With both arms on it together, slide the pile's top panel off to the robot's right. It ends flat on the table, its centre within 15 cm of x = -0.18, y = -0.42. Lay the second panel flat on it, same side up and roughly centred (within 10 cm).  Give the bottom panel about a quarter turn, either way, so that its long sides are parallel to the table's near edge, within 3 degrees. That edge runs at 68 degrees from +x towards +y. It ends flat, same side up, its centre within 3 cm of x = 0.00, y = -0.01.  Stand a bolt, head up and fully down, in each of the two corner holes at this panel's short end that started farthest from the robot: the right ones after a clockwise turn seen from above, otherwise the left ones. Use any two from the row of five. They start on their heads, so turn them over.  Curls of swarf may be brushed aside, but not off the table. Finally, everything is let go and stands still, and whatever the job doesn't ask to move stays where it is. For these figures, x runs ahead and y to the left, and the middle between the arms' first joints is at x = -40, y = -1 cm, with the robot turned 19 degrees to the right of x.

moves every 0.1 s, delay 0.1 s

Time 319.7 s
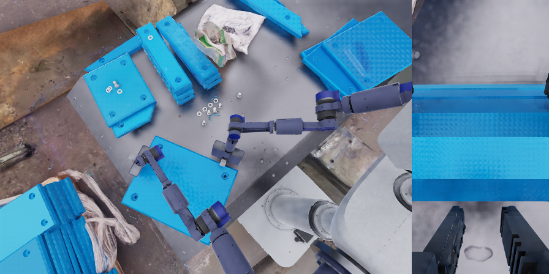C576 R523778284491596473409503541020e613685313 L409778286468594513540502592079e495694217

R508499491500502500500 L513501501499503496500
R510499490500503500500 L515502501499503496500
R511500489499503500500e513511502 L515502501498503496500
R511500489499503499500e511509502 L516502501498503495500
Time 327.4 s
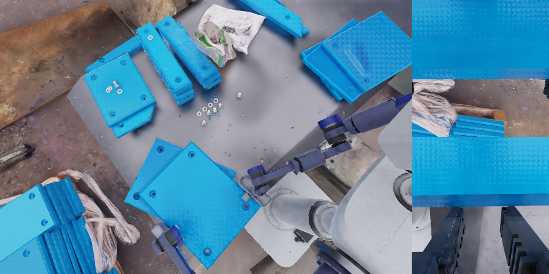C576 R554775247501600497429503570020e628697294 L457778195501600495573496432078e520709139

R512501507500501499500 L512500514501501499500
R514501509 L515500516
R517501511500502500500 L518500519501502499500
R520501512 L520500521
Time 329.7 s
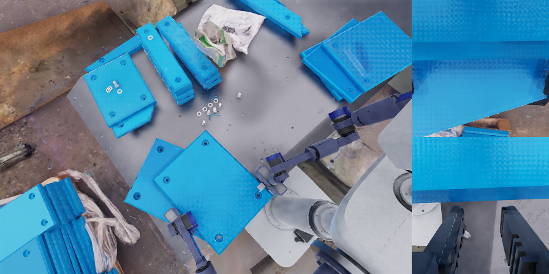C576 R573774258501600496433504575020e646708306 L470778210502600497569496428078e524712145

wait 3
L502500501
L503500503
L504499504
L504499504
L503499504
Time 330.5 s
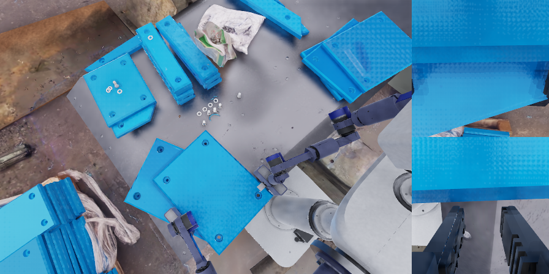C576 R573774258501600496433504575020e646708306 L471778211502600497569497428078e524712146

L503498504
L503498504501501500500
L503499504
L504499504
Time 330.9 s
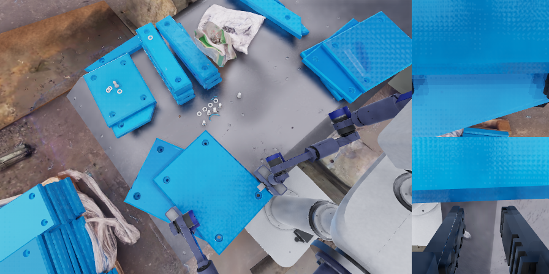C576 R573774258501600496433504575020e646708306 L472777212502600497570497428078e524712146

L505498505
L506498506
L507499506
R503500501 L507500508500502499500
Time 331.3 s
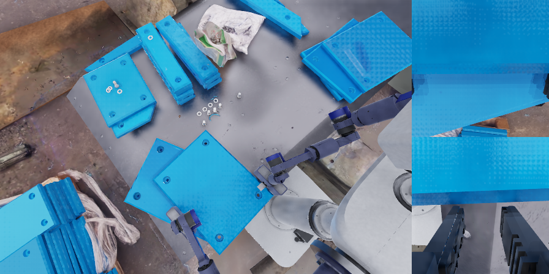C576 R573774258502600496433504575020e646708306 L472777212501600496570496429078e525712147

R505500503 L508500509
R507500504 L510500511
R508500505500501500500 L511500511501502499500
R509500506 L511500512501502499500
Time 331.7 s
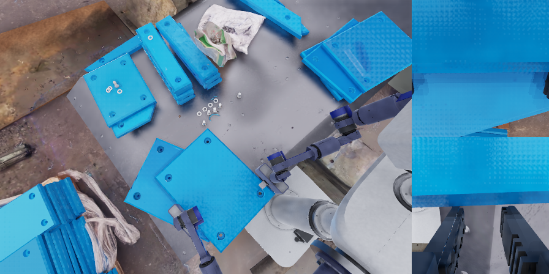C576 R576775261502600497434503575020e649708308 L475777215500600495570496428078e525713149

R511500506500501500500 L512500513501503499500
R511500507 L513500513501503499500
R512500508500502499500 L514500514501502499500
R513500508 L514500515501503499500
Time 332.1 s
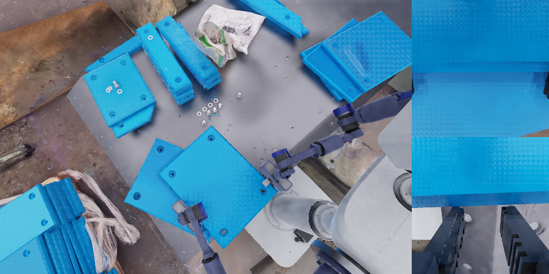C576 R580775264502600497435503576020e653710311 L478777219500600495569496427078e526713151

R514500508 L515500515501503498500
R514500508500501500500 L516500516501503498500
R515500509500502500500 L516500517501503499500
R516500510 L517500518501503499500
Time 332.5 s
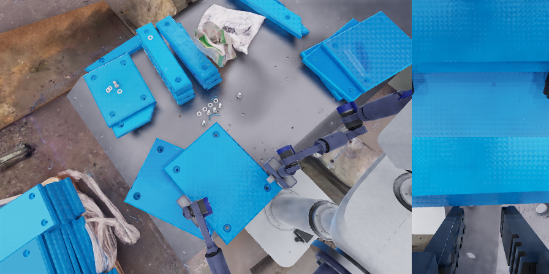C576 R586774267502600497437504577020e658711315 L484777225501600495567496426078e528714155

R517500511500502500500 L518500519501503499500
R518500512 L518500519501503499500
R519500513 L518500518501503499500
R519500514 L515499514
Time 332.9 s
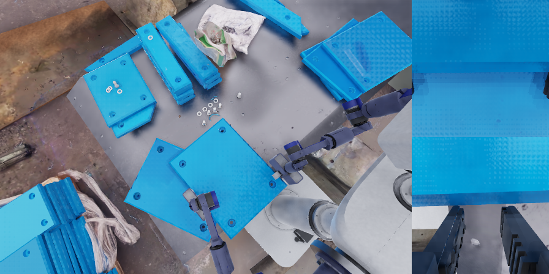C576 R593774272502600497438504578020e666712319 L490777232501600496565496424078e530715159

R518500515e521501509 L513499511
R517501514e521501508 L511499509
R516501512500501501500 L510499509
R514504511498501502500 L511496509
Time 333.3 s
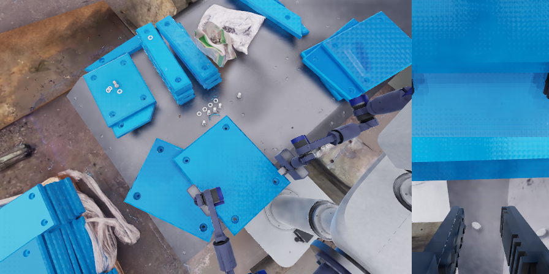C576 R600774277501600496438504578020e674712323 L494776236500600496565497424078e531715162

R513508510497500503500 L510494508
R511511508497500504500 L510493508
R510513507496500505500 L509491508
R508513505496500505500 L509491508
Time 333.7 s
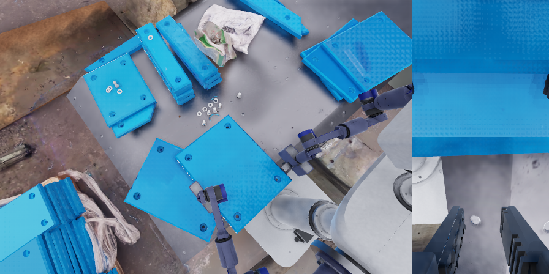C576 R605777281496600492438504579020e684712329 L497773240500600497564497423078e532715164

R507514505496501505500 L509491508
R507515505496501505500 L510492507
R507515505496500505500 L509492507
R506515504496500505500 L508493507
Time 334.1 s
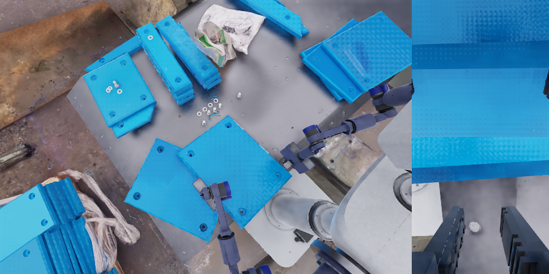C576 R607783282487598485439504579020e694709334 L501770243501600497563497423078e534715167

R506515504496500505500 L508493507
R507515504496500505500 L509494507
R507514505497501504500 L510495508
R507510506 L509498507
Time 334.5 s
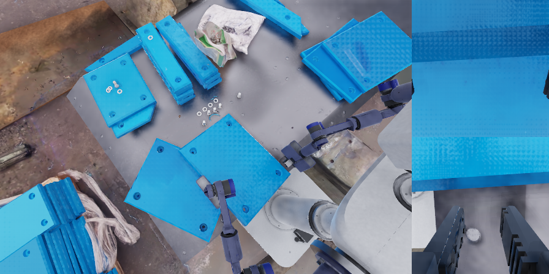C576 R610789284480596479438504579020e702707337 L505767245502600497563496423078e535715169

R508507506499500501500 L509501507
R505503503 L497501499501500499500
R502501501 L486501490501500498500
L489502493504500494494
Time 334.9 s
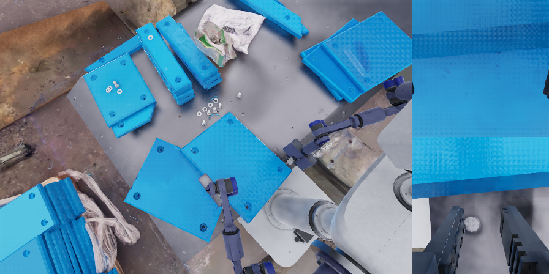C576 R613792286478595478439504579020e706705339 L506767247503600498563496422078e536715170

L496503500508499490494
L497505502512499485493
L497506502514499482495
L496506503516498480492
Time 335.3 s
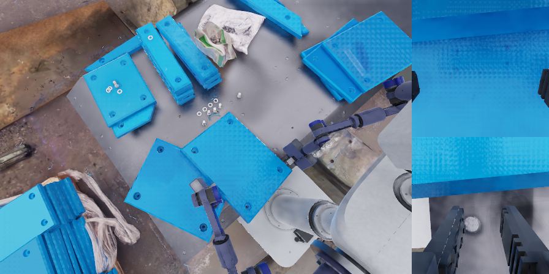C576 R613792286478595478439504579020e706705339 L503768247521597513562497422071e533716166

L496507504518499477494
L494507503518498476492
L494506504518498476493
L494505504518498477492
